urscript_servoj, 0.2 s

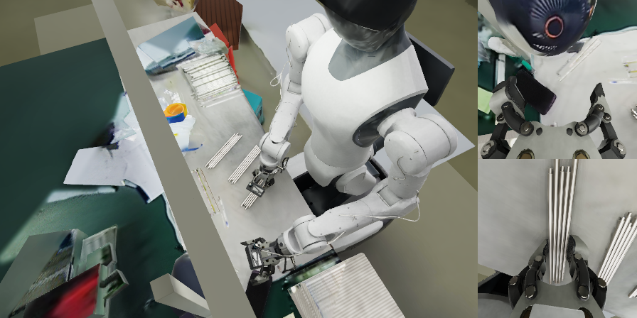R joints -91 -77 48 -107 -90 14 76, 252 -37 14, 25 13 -96, 51 -86 1, 35. L joints 94 -83 -89 -108 83 -7 -39, 458 242 130, 80 -12 -59, -17 -99 -3, 121. Camera 565 402 1130, -22 -46 -86, -90 43 0
servoj([-1.5848, -1.3450, 0.8402, -1.8683, -1.5663, 0.2431, 1.3257]) # right
rq_move(181) # right
servoj([1.6458, -1.4406, -1.5487, -1.8768, 1.4454, -0.1234, -0.6792]) # left
rq_move(0) # left

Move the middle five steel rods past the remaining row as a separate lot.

servoj([-1.5844, -1.3446, 0.8399, -1.8733, -1.5673, 0.2434, 1.3298]) # right
rq_move(149) # right
